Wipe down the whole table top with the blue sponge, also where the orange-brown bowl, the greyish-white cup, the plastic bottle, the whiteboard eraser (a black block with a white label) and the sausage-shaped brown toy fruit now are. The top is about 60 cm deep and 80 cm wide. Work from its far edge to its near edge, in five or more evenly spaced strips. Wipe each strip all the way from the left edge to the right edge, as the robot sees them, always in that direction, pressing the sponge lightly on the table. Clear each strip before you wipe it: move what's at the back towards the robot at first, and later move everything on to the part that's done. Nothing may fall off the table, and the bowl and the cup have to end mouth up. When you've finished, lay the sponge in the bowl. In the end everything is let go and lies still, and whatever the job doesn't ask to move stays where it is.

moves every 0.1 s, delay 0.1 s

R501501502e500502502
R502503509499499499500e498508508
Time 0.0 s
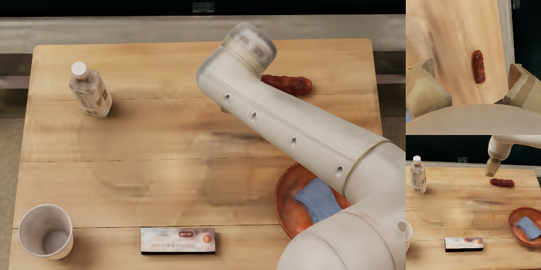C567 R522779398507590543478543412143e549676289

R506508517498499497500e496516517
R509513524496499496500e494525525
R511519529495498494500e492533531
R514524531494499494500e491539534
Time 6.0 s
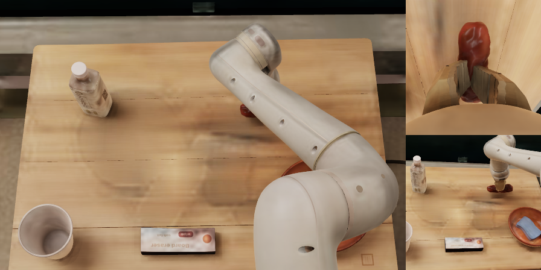C567 R540822400525596511514508401039e548712312

R472497443498484500490
R472500443498484499490
R472502443497484499490
R474506451497485499490
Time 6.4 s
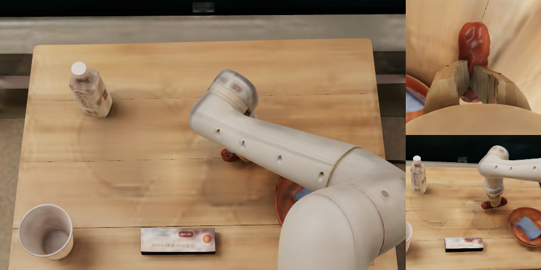C567 R528823373524596513539503408039e553699303

R477510457498487499490
R484514471499491500490
R489515482499495500490
R495512492
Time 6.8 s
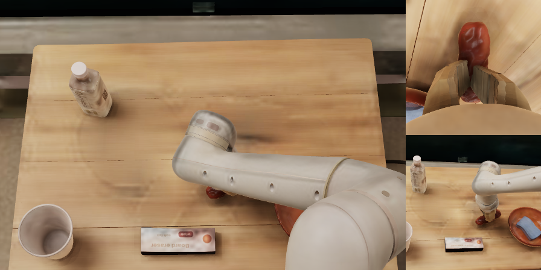C567 R522828361523596514550500413039e554696301

R496511496
R495506500500498501540
R496504500500499500540
R497502500500499500538
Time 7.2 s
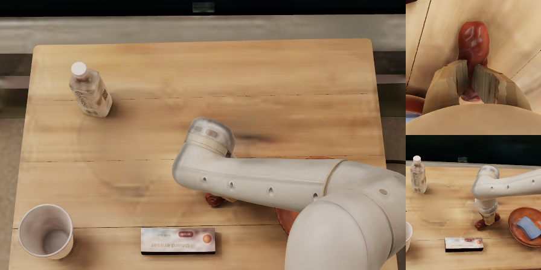C567 R521830360523596513551500414063e554697302

R497502500500499500519
R497501500500499500505
R497501500
R497501500
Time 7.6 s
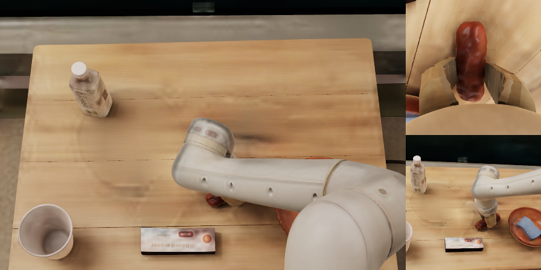C567 R521830360523596514551500414081e553697302

R498501500
hold
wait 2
R498492501
R496483502500501501500
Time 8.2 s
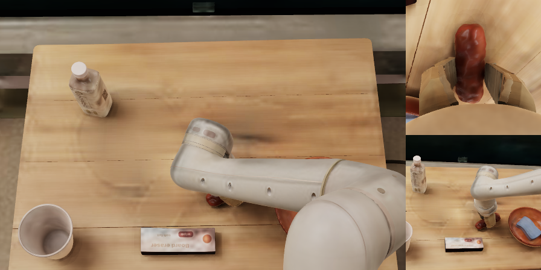C567 R521830360523596513551500414081e553696302

R483467510499507503500
R472457518498512505500
R458456526498515507494
R452460529498517508494
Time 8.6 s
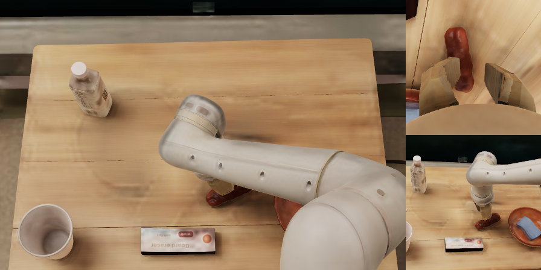C567 R511816365518598507538499408080e549694302

R448465531498518509500
R448470530498519509500
R448472530499519509500
R448472530499518509500
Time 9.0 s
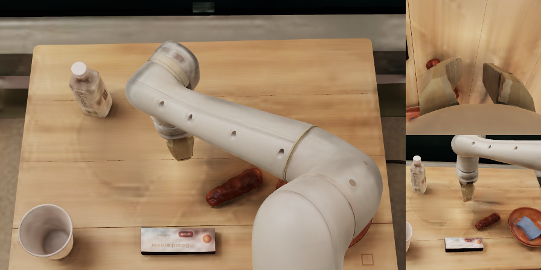C567 R490803377507600501511500401076e539696308

R448472530500518509500
R447473530500519509500
R446473530501519510500
R446474530502519510500
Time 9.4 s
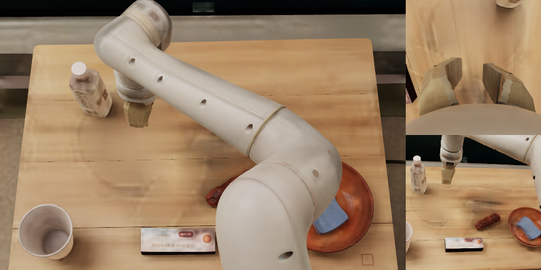C567 R469791389493600502483500401076e527700313

R448477529502518509500
R449480528502517508500
R461488520502513506500
R473495513501508504500
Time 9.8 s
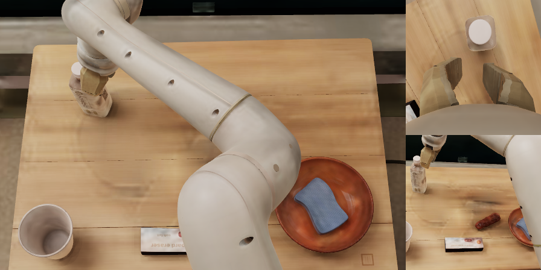C567 R452783399484598507462500408076e517704317

R489499507501504502500
R497500503
hold
R502498501
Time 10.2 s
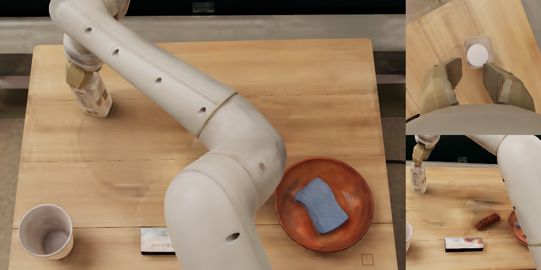C567 R447783402481598509457500410076e513705318

R502498501
R502499501
R502499501
R502499501
R502499501
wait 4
R493497503500502501500
R487493507501505502500
R484506506501504502500
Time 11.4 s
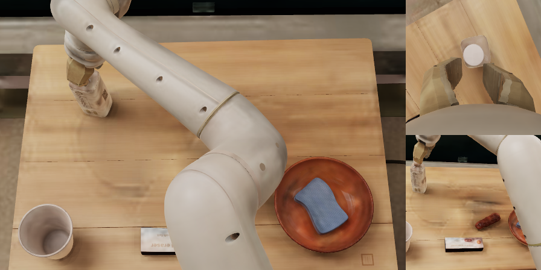C567 R446781404481598511453500412076e513706318

R486520504500502502500
R492522501
R495516499
R496508498500500500460
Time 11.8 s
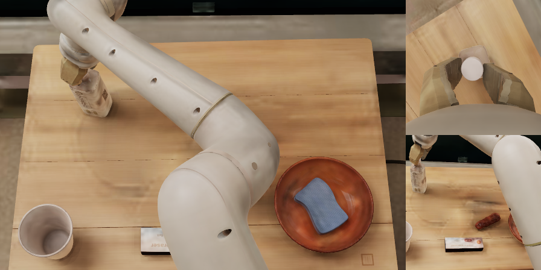C567 R443786405479597512451500413076e511708319

R497506498500500499460
R497503498500500500460
R497502498500499500460
R497502498500499500467
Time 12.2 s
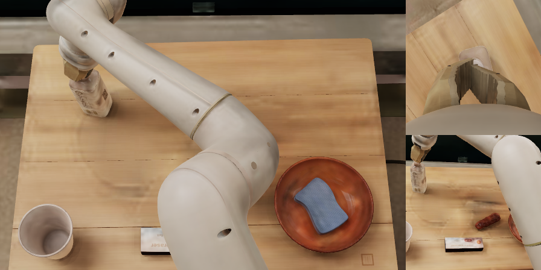C567 R443787405479597512451500413033e511708319

R498502498500499500468
R498497499500499500468
R499492499
R499481499
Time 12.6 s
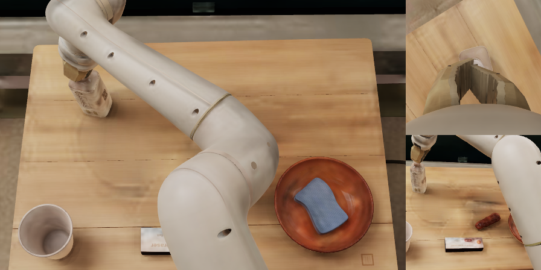C567 R443787405480597511451500413033e511708319

R498471500
R497474502
R497482501
R498491500
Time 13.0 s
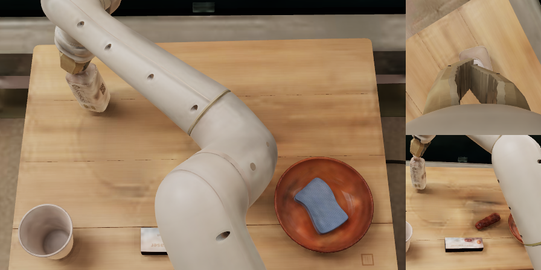C567 R443778405480597511451500413033e510706318

R499495501
R499498501
R499498500
hold
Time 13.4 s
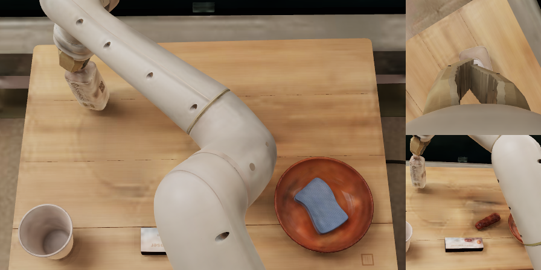C567 R443777405479597512451500413033e512704318

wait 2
R506499494500497500490
R514499487500494500490
R532497474500488500490
R546495464500483500490
R555494458500481500490
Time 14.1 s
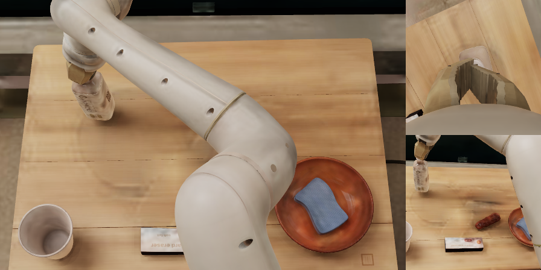C567 R449778396479597508465500406033e520700314

R557494456500480501490
R557494455500480501490
R557494456500480500490
R556494456500480500490
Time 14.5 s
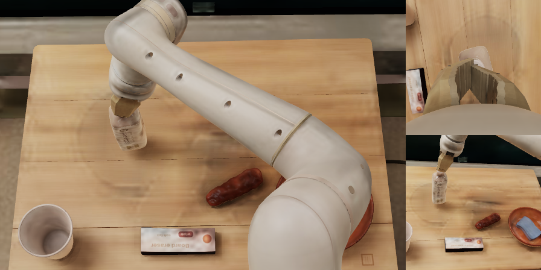C567 R472776376477597500500500400033e544690301

R556495455500480500490
R556495454500480500490
R556495454500480500490
R556496454500480500490
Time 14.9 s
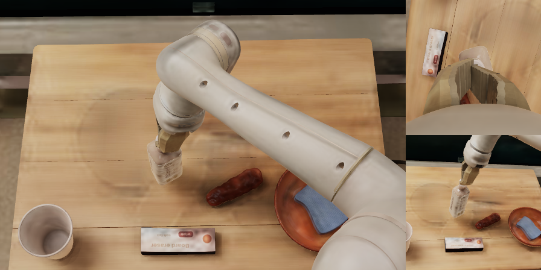C567 R493775357478597492532500405033e560684287

R556496454500480500490
R555496454500480500490
R555496454500480500490
R554499454500481500490
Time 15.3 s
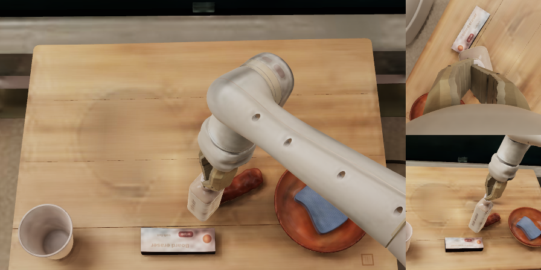C567 R513774338481597486561500421033e572680271

R554501454500481500490
R541514464500486500490e514491468
R528526476500492499490e509498483
R514529488500496499490
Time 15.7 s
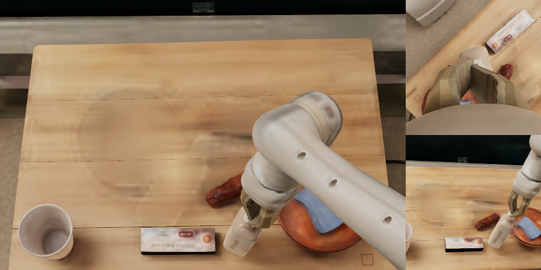C567 R529779324485597482577500436033e578677259

R506527495
R502520498
R502514498
R502508499499501500540
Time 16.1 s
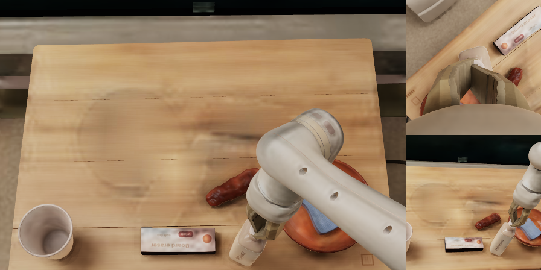C567 R530786323485597482578501437033e580679259

R501505499499500500540
R501502500500500500538
R500501500500500500518
hold
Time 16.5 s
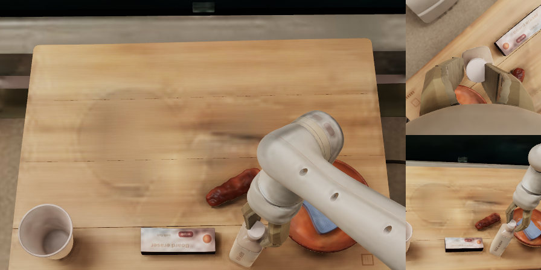C567 R531787323485597482578500437075e580679260

hold
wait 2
R501492501501499499500
R502484501
R510473509506490496500
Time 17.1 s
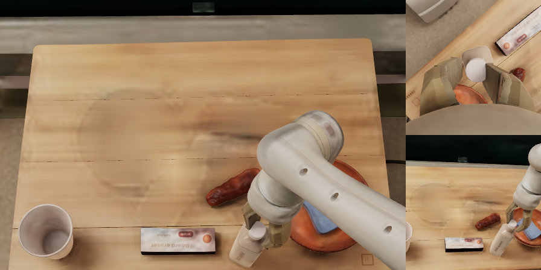C567 R531785323486597482578500438075e579678258

R518468514511482493500
R525474520516477492517
R529483522519473492517
R531498520520473493510
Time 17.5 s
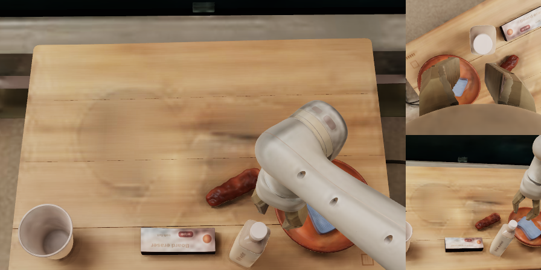C567 R540776331499600501595501468090e578673251

R531508519520473495500
R532525518519473498500
R533538518519474500500
R531552513517477502500
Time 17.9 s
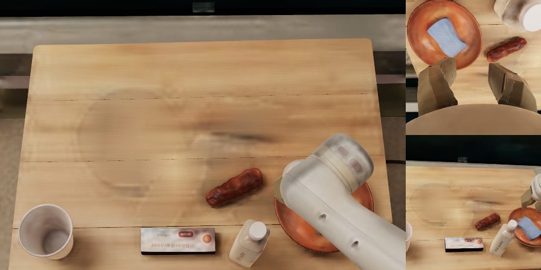C567 R551784342497595531600500510091e584675241

R529558511515479503500
R526560509512481504500
R523559507510483505500
R516544505507490504500
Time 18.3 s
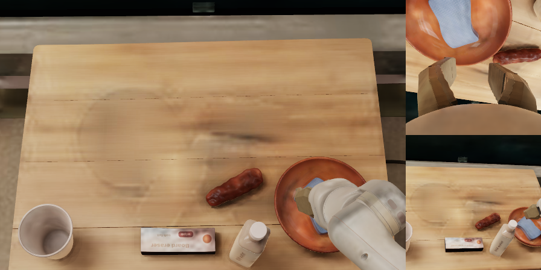C567 R560805348480586547591499541091e595688239

R512531501503495503500
R505514501502497502500
R503506500
R502501499
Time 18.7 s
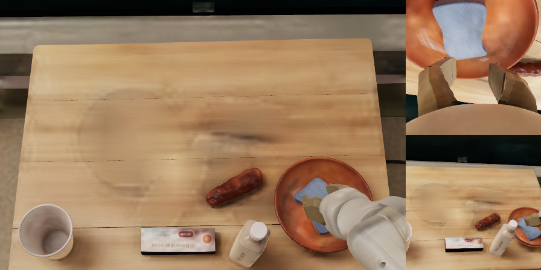C567 R563813348475584549589500545091e601697240

hold
hold
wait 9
R502506502501498501500
R505512504503495502500
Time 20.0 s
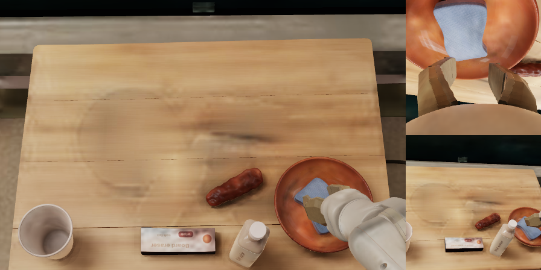C567 R563813349475583549589500545091e601698240

R507524504503495502500
R507532503503496502500
R503530501501497502500
R501524499
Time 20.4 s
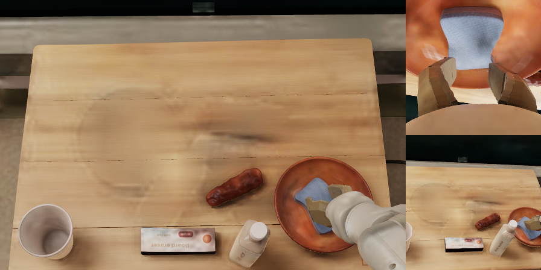C567 R566823350469580551585500552091e605706241

R499515500
R498510501
R498504501501499500494
R498502501501499500494
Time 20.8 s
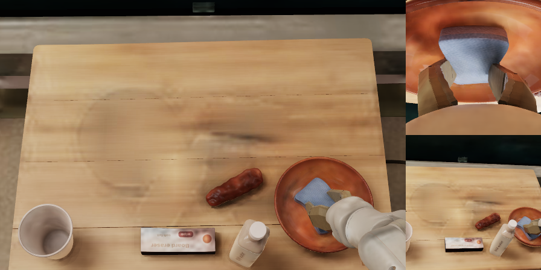C567 R566827350469580551585500552090e607710242

R499501500500500500488
R499500500500500500488
R499500500500500500488
R499500500500499500488
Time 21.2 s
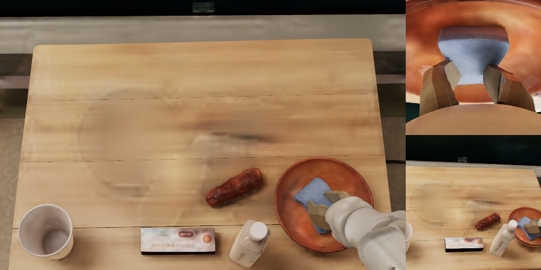C567 R566827350469580551585500552074e607710242

R499500500500499500488
R500500500499500500488
R500500500500501500488
R499499501500500500488
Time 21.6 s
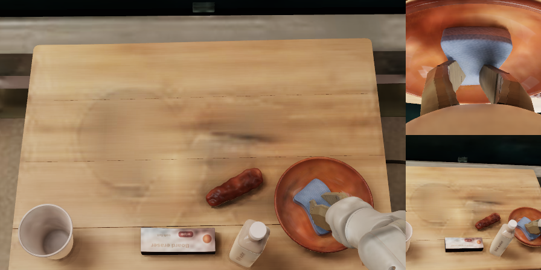C567 R566827350469580551586500552066e607710242

R499500500500499500488
R500500500500500500494
R500500500500500500494
R500495500500500500494
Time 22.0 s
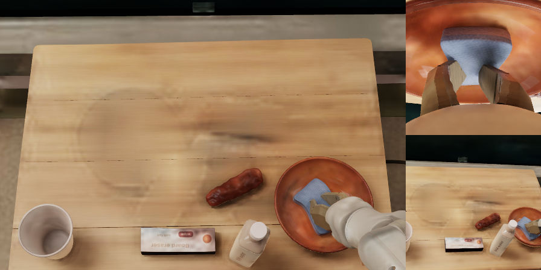C567 R566827350468580551585500552065e607710242

R499490500500500500504
R500480500
R501474499
R502477500
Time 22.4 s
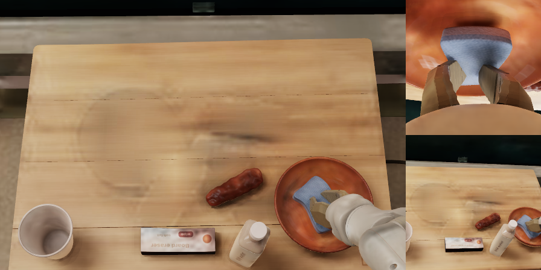C567 R566821350468580551585501552065e606707241

R501483500
R501492499
R501497499
hold
